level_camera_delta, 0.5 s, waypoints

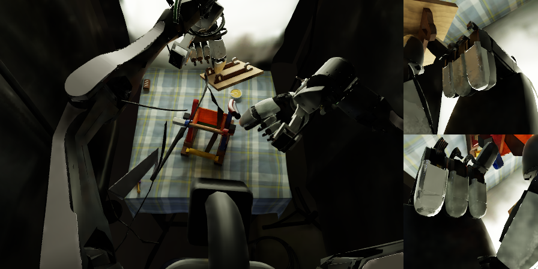R 120 562 357, -90 29 34, -38 -89 -26, 31, tips 44 101 68, 46 43 73, 24 75 6, 38 73 -9, 50 73 -26. L 50 543 532, 72 67 -21, -29 55 78, 5, tips 39 -87 68, 39 -55 70, 23 -73 11, 38 -73 -4, 48 -73 -18. Camera 755, 1 86 50, 100 -1 0

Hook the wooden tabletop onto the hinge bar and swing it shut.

R497482501553471468505t500499500i500501500 L500500500500500500495m500500500
